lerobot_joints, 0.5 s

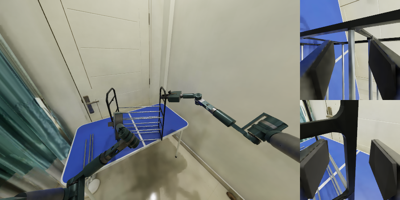R joints -21 70 38 -47 122 51 -69, 795 -116 392, 41 88 -22, 90 -43 -3, 39. L joints -111 -99 152 -108 58 116 -139, 570 254 299, 75 49 -44, 49 4 87, 33. Torso joints 56. Base. Camera 99 -1 730, 88 0 -47, 0 -100 0
{"right_j1.pos": -21.1, "right_j2.pos": 69.8, "right_j3.pos": 38.1, "right_j4.pos": -46.6, "right_j5.pos": 122.2, "right_j6.pos": 51.1, "right_j7.pos": -68.7, "right_grip.pos": 49, "left_j1.pos": -110.6, "left_j2.pos": -99.4, "left_j3.pos": 152.3, "left_j4.pos": -108.0, "left_j5.pos": 58.0, "left_j6.pos": 115.9, "left_j7.pos": -138.7, "left_grip.pos": 41, "t1.pos": 56.0, "forward.pos": 0.0, "left.pos": 0.0, "turn_left.pos": 0.0}

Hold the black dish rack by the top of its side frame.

{"right_j1.pos": -21.1, "right_j2.pos": 71.6, "right_j3.pos": 38.9, "right_j4.pos": -44.4, "right_j5.pos": 122.5, "right_j6.pos": 51.5, "right_j7.pos": -70.9, "right_grip.pos": 50, "left_j1.pos": -110.6, "left_j2.pos": -99.4, "left_j3.pos": 152.3, "left_j4.pos": -108.0, "left_j5.pos": 58.0, "left_j6.pos": 115.9, "left_j7.pos": -138.7, "left_grip.pos": 39, "t1.pos": 56.0, "forward.pos": 0.0, "left.pos": 0.0, "turn_left.pos": 0.0}
